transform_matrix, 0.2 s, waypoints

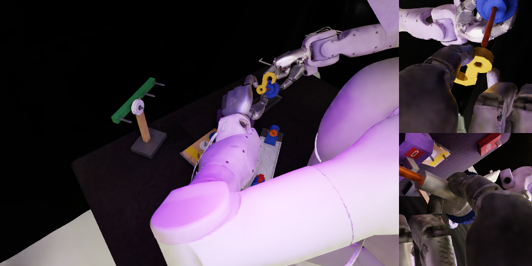R 410 -97 194, -17 62 -77, -97 -24 1, 14, tips -52 -84 193, -48 -103 193, -28 -77 100, -9 -79 93, 10 -87 83. L 379 32 263, 15 -92 -37, 91 -2 41, 25, tips -48 80 195, -48 114 196, -23 75 103, -3 77 97, 16 85 87. Camera 59 525 703, 52 -42 -75, -63 -78 -1
right matrix: 0.180 -0.970 -0.165 0.410 -0.749 -0.244 0.616 -0.097 -0.637 0.013 -0.770 0.194; gripper: 0.014; thumb: -0.052 -0.084 0.193; index: -0.048 -0.103 0.193; middle: -0.028 -0.077 0.100; ring: -0.009 -0.079 0.093; little: 0.010 -0.087 0.083
left matrix: 0.384 0.910 0.153 0.379 0.402 -0.016 -0.915 0.032 -0.831 0.413 -0.372 0.263; gripper: 0.025; thumb: -0.048 0.080 0.195; index: -0.048 0.114 0.196; middle: -0.023 0.075 0.103; ring: -0.003 0.077 0.097; little: 0.016 0.085 0.087

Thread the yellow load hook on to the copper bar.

right matrix: 0.181 -0.970 -0.164 0.410 -0.749 -0.244 0.616 -0.097 -0.638 0.012 -0.770 0.194; gripper: 0.000; index: -0.047 -0.103 0.193
left matrix: 0.387 0.911 0.147 0.380 0.400 -0.022 -0.916 0.029 -0.831 0.413 -0.373 0.260; gripper: 0.000; index: -0.048 0.113 0.196
